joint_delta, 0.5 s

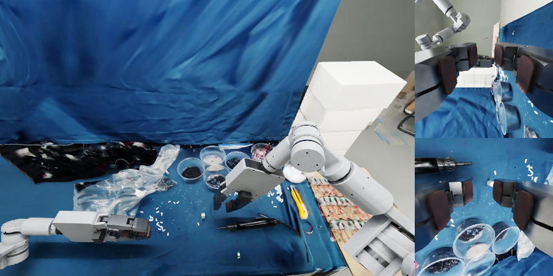R joints 140 -82 38 96 59 -95 64, 433 -73 120, 0 42 -91, -1 91 42, 45. L joints -82 -58 111 -63 54 -87 39, 325 188 164, 0 -100 -1, 0 1 -100, 40. Torso joints 362. Base. Camera 58 1 864, 72 -1 -70, 0 -100 2

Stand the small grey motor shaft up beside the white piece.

done
